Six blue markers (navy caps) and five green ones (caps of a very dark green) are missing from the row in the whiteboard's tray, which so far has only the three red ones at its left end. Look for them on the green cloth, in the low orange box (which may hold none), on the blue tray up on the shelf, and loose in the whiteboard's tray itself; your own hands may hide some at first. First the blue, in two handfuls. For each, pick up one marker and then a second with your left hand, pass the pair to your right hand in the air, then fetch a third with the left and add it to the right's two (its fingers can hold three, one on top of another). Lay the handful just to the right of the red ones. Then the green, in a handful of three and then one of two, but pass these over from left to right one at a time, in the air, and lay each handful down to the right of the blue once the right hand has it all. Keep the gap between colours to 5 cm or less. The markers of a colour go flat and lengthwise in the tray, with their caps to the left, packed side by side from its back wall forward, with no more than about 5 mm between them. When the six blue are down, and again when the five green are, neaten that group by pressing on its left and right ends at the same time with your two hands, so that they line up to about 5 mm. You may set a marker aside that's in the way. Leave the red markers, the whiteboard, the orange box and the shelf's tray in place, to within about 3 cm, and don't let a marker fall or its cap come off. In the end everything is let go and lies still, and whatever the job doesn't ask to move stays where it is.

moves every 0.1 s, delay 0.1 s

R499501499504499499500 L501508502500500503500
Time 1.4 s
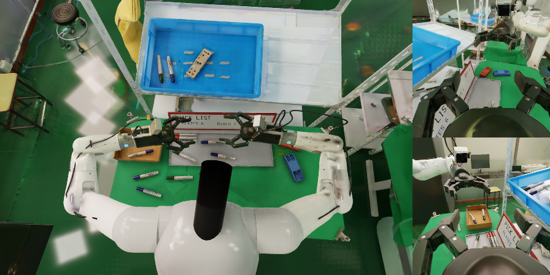C571 R515717333402511519520501598097e617711262 L493720332598509520521493402098e389716261

R498503497509499499500 L502515503500501506500
R497506495518498498460 L504531507500502511460
R495509493525497497460 L506542511500503515460
R493510490530496496460 L510553513499504520460
R492511489533496496466e494513493 L513557515499504522478e510486533
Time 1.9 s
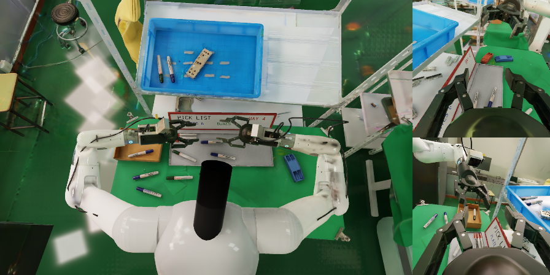C571 R513720331402509519515464592056e615716260 L496738335594531516518495402057e392713270

R492511488534496496478e494512492 L517558515500505522490e515488535
R492511489533497496488 L520558514500505521500
R492510489534497496500 L525556512501505521500
R491511487535497496500 L527555511501505521500
R491511487534498496500 L528554510502506520500
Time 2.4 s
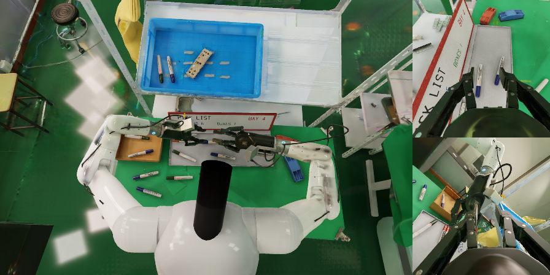C571 R510724326402505518506417556035e611722256 L505766341578562509513499401048e402710286

R492512487534499496500e493512488 L528555510503505520500
R493509488529499497500e496507489 L524551508504504519500
R494508491523499498500 L522545507505504517500
R495504494515500499500 L516531506504503512500
R497503496508500499500 L512521503502503507500
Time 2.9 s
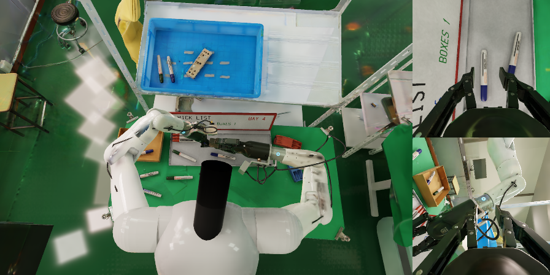C571 R507729320402502518499400506035e607728252 L516792345555583508505507400048e422710301

R499502499504500500500e503497498 L505509503501501503500
Re504496500 L502502501
hold
hold
hold
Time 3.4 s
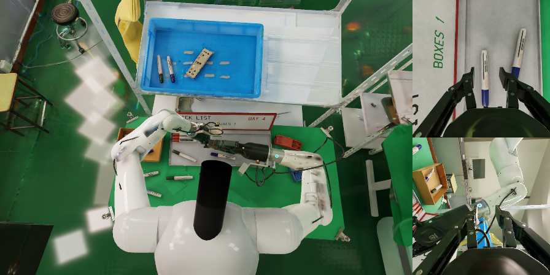C571 R506730320402501518499400501035e607728251 L518796346551585509503508400048e427710303

hold
L502502501500500500483
L504504501500500500483
L505505501500500500489
L505506500
L506506499
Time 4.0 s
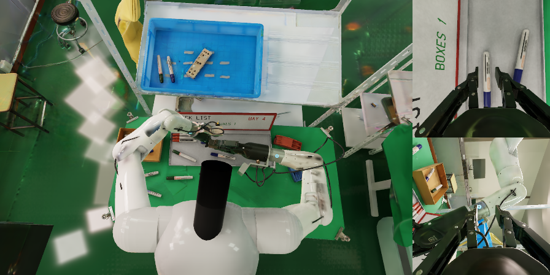C571 R506730320402501518499400501035e607728251 L519797347551585509504509400032e428710303

L505505499
L505505499
L505507499
L506506499e501497502
L505506499e501496502
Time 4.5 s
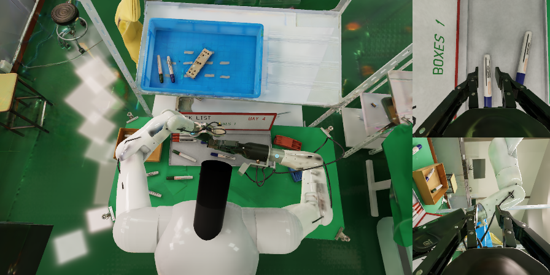C571 R506730320402501518499400501035e607728251 L522800347551586509503508400032e431711303

L505504501500499500500
L505504501
L506504500
L506506499
L505506499
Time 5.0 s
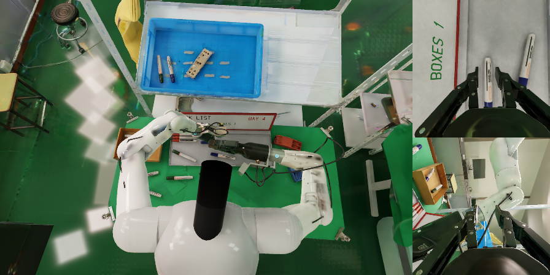C571 R506730320402501518499400501035e607728251 L524801348551586510504509400032e432711304

L503507499
L501508499
L500508498e498498500
L500508498e498497501
L500507501
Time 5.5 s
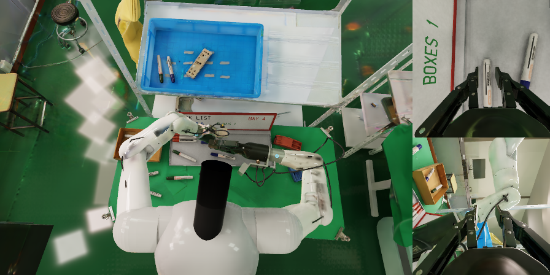C571 R506730320402501518499400501035e607728251 L525805347551586509504508400032e434711304

L499506502
L500507499
L501508498
L501508498
L501507498
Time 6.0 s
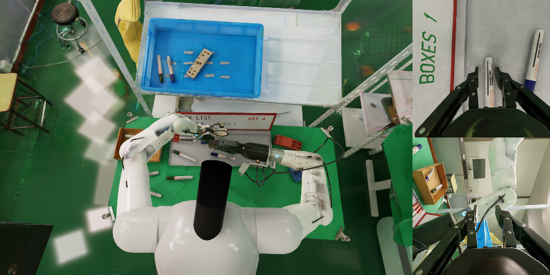C571 R506730320402501518499400501035e607728251 L525808349551586510504509400032e434712304

L501507498
L500506498
L501506498
L500500500
L500500500
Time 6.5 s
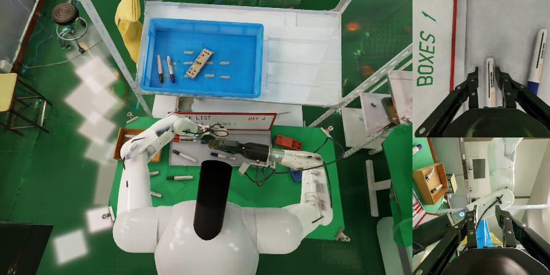C571 R506730320402501518499400501035e607728251 L526809349551585510504509401032e434713304

hold
hold
L500501499501500500469
L500501499501500500469
L499502499500500500480
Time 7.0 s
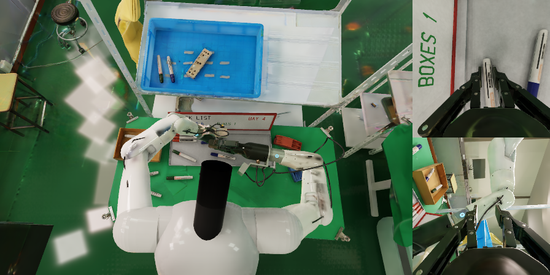C571 R506730320402501518499400501035e607728251 L526809349551585510504510401017e435713304

L498502499499500500485
L499501499500500500485
L499501499500500500485
L499501499
hold
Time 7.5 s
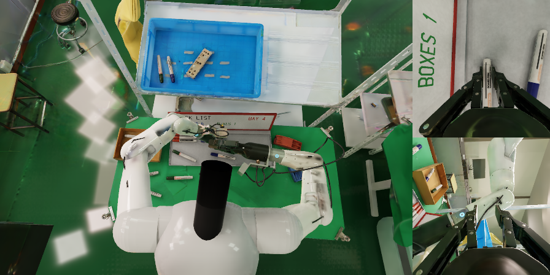C571 R506730320402501518499400501035e608728251 L526809349552585510504509401016e434712304

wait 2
R503498492 L498495498
R507497484499498500500 L497490497
R513494470498496500500 L488480494500505501490
R518492461497495501500 L480471491501509501490
R516493461497495501500e520479481 L469470487501512500490
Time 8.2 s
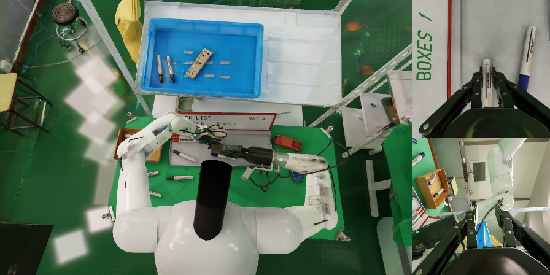C571 R510728312401501515499400503035e611725247 L522805346551586507499508400016e431710304

R513494468498496501500e519477485 L463474483500514500490
R508497482 L469481488500509500490
R503499492 L481485493500506499490
R500500497 L493491497500504499490
R500500498e503496500 L499495502
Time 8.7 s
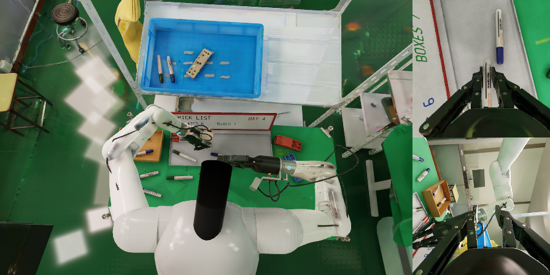C571 R515726302401500511500400505035e617719242 L507796338551586497481508402016e421704303

R500499498e503496500 L503496503
L504496502
L504496502
L504496502
L502497502
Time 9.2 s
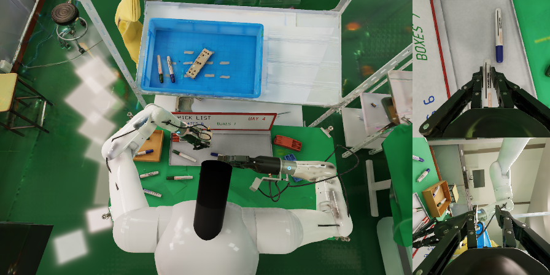C571 R515726301401500510500400505035e617718242 L507796339551586497481508402016e421704303

L501498501
hold
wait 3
L507501497
L513502494
L526504487
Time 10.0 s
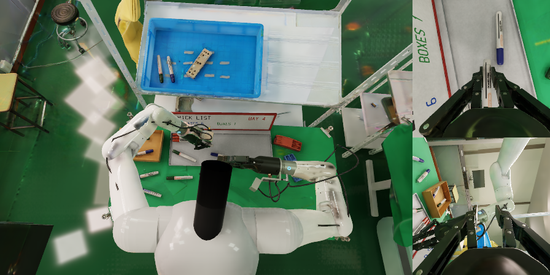C571 R515726301401500510500400505035e617718242 L509795338551586498481508402016e422704303

L534507481
L541507478
L541508479
L541508479501500500490
L540508479
